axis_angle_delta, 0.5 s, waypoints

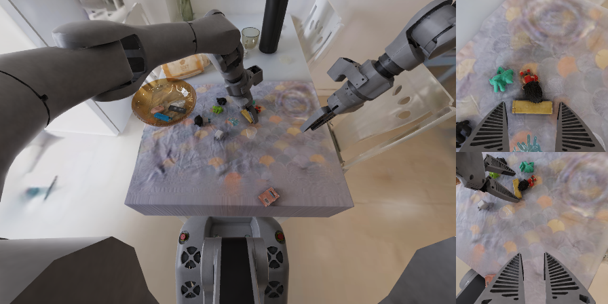R 435 -253 141, 3 34 -94, 40 -86 -31, 43. L 602 -66 25, 19 -28 -94, -82 -57 0, 100. Base. Head 0 60. Camera 50 26 633, 51 -1 -86, 0 -100 0

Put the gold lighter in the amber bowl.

right position: 0.0 0.0 0.0; rotation: 0.54 0.41 -0.74 0.2; gripper: 4.4
left position: 0.1 -0.2 -0.5; rotation: 0.27 0.95 -0.15 0.8; gripper: 10.1
base: 0.0 0.0 0.0
